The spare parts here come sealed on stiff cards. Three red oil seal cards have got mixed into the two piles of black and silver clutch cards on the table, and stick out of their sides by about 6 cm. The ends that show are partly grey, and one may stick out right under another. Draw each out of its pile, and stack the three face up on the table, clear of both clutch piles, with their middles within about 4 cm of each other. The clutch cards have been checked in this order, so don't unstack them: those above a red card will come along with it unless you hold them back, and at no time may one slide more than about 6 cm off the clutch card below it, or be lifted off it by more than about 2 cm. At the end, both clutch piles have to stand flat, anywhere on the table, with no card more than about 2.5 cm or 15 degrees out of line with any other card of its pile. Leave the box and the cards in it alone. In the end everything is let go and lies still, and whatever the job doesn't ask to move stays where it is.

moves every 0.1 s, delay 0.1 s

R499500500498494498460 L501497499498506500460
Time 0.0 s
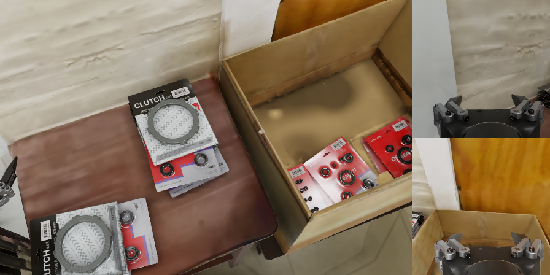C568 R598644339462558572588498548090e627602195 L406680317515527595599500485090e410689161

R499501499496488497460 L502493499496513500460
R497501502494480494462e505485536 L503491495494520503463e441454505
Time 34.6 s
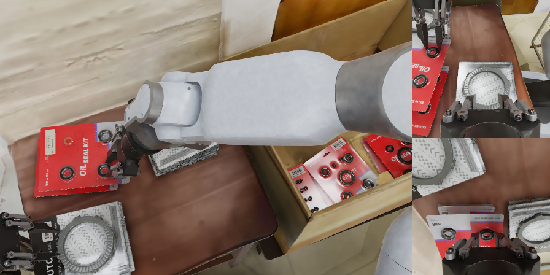C568 R451700314448585495510500400027e558579295 L437698278556582511525496403041e365631184

R480527503e492534523
R487525501
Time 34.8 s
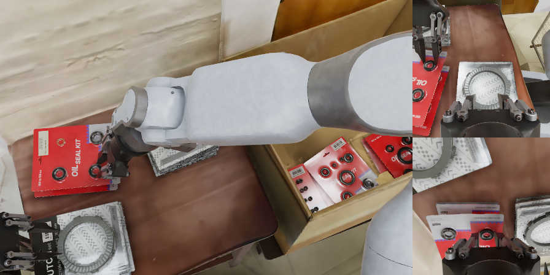C568 R446706315447585495509500400027e554585299 L437698278556582511525496403041e365631184

R494519500
R497515500e506523511
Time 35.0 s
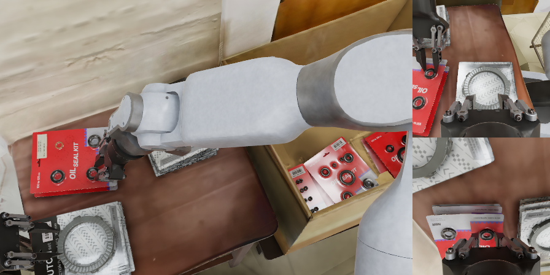C568 R444711314447585495509500400027e553590302 L437698278556582511525496403041e365631184

R500508502e509518509
R498502500
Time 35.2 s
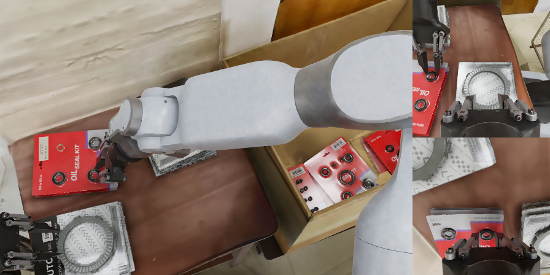C568 R444713315448585495509500400027e554593304 L437698278556582511525496403041e365630184

R498498501
hold
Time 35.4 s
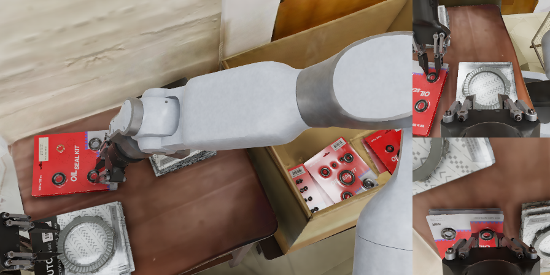C568 R444714315447585495509500400027e554594305 L437698278556582511525496403041e365630184

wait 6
R500500500500501500516
R500500500500501500516
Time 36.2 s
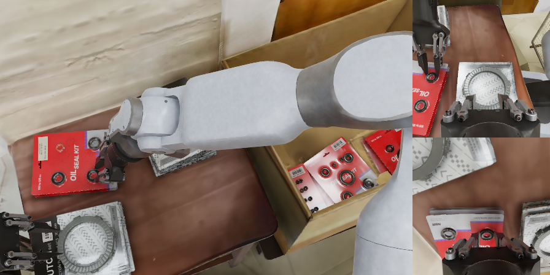C568 R444713315447585495509500400028e554595305 L437698278556582511525496403041e365630184

R500490499500500500514e511505502
R500481499500500500505e514502500
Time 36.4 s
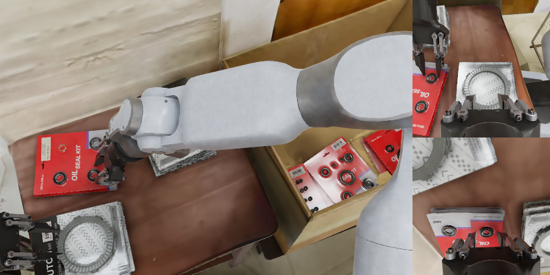C568 R444713315447585496509500400039e555595305 L437698278556582511525496403041e365630184

R493465504
R490455507
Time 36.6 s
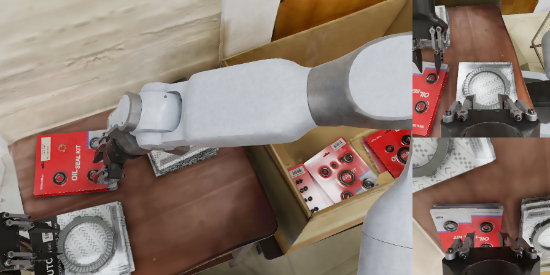C568 R444708315447585495509500400042e558595304 L437698278556582511525496403041e365630184

R485451514
R484455515
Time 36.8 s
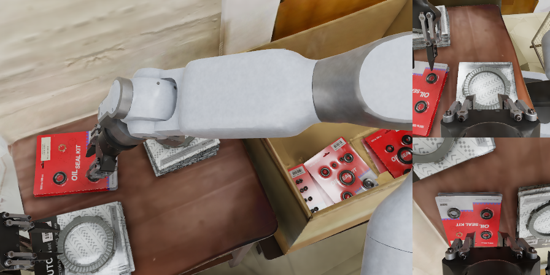C568 R442699316447585495509499400042e558591302 L437698278556582511525496403041e365630184

R487466513
R490474511
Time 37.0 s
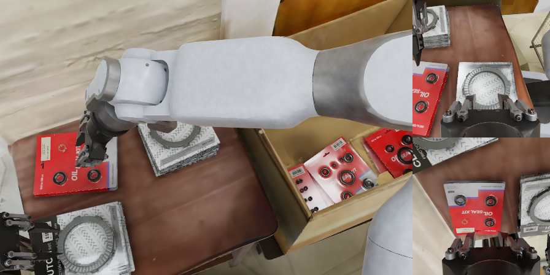C568 R439691319447585495509500400042e557587301 L437698278556582511525496403041e365630184

R495487506
R497495502
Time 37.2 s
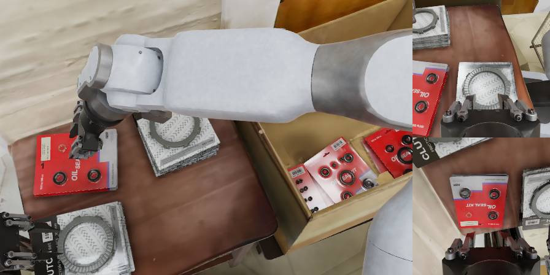C568 R438687321447585495509500400042e556586300 L437698278556582511525496403041e365630184

hold
hold
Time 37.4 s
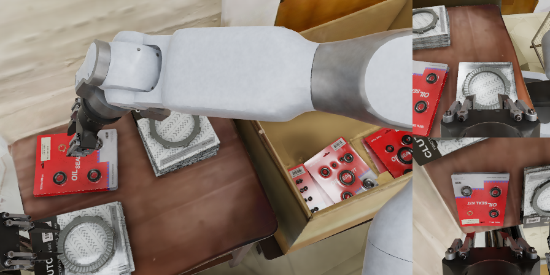C568 R437686321447585496509500400042e556586300 L437698278556582511525496403041e365630184

hold
hold
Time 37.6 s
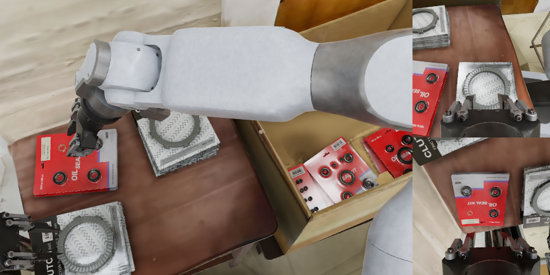C568 R437686321447585495509500400042e556585300 L437698278556582511525496403041e365630184

hold
hold
